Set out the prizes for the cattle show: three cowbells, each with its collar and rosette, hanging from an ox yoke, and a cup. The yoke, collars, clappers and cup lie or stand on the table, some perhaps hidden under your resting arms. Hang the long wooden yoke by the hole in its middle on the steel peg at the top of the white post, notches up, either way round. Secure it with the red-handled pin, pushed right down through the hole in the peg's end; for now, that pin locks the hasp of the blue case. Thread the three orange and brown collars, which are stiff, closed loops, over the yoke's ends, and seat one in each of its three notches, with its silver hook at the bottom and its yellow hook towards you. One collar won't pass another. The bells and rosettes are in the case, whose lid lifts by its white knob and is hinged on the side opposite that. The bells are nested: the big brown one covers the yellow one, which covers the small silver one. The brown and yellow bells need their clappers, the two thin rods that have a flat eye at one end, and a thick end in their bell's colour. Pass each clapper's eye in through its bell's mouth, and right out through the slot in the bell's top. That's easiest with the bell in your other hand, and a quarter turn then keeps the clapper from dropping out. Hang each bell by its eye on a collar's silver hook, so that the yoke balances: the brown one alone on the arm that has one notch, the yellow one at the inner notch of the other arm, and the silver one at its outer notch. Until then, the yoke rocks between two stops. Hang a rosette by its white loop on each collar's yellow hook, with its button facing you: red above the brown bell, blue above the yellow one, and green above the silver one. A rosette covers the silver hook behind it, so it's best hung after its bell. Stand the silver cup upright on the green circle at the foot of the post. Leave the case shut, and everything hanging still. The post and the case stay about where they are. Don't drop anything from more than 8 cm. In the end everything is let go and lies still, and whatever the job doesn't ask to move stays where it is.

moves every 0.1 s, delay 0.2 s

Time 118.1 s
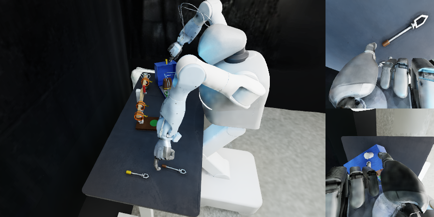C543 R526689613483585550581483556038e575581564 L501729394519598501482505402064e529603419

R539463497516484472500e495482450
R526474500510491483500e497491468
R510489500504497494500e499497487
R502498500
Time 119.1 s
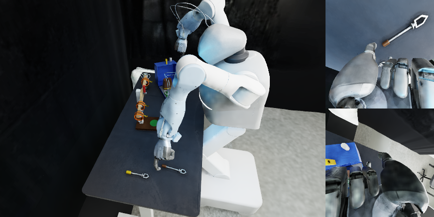C543 R542676610502576565551443565038e572573547 L501729394519598501482505402064e529603419

R475550439473502515500e509513544
R469544426469504518500e512519549
R465531419466506520500e515524550
R464514422467507519500e517527547
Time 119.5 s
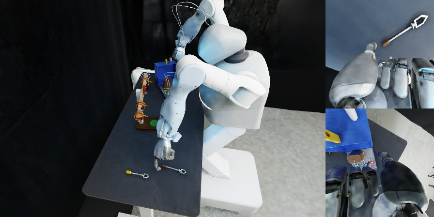C543 R531695585484593533562484577038e575578561 L501729394519598501482505402064e529603419

R467499433472507517500e517526539
R474491451478506514500e514522528
R485491472486504508500e508514516
R495497490495502502500e503505506
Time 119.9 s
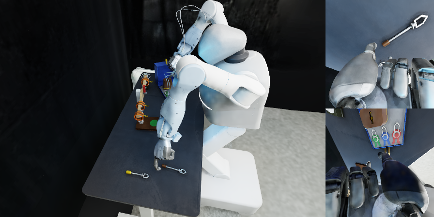C543 R517697556460591496566532567038e581587577 L501729394519598501482505402064e529603419

R499499498
hold
hold
hold
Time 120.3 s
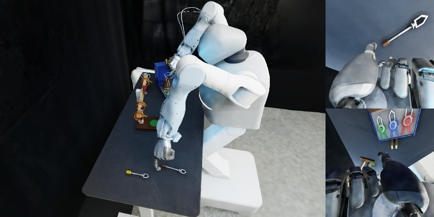C543 R515696554458590492567537565038e583591581 L501729394519598501482505402064e529603419

hold
R499501497498501500500e500503503
R496504489494504500500e500511508
R492507481488508500500e500520515
R489508475481513500500e501530520
R487508473477518499500e505538524
R485507477474523498500e511545525
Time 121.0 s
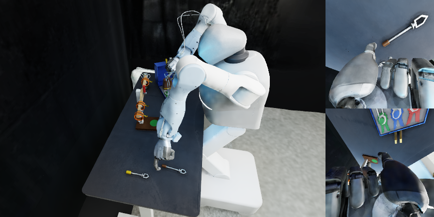C543 R512698546456588481574547548038e584599586 L501729394519598501482505402064e529603419

R484505487472528496500e518550525
R486505501472531494500e526551521
R490507515473533493500e533550517
R496510530474535491500e541547512
